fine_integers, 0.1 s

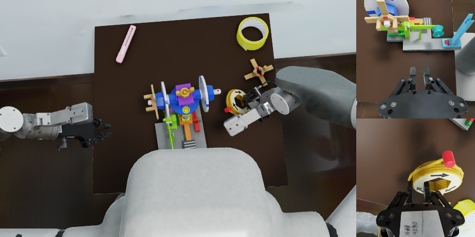R 389 -189 81, 17 25 -95, 79 54 28, 17. L 308 201 192, 9 -78 -62, -99 -12 0, 13. Camera 10 23 1291, 28 -1 -96, -3 -100 0
38930,-18867,8116,14123,27279,4698,1740,30777,20122,19198,17942,-15895,8719,1317

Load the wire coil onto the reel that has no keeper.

39337,-18399,9362,14692,27525,6862,341,30768,20121,19191,17954,-15905,8727,1324
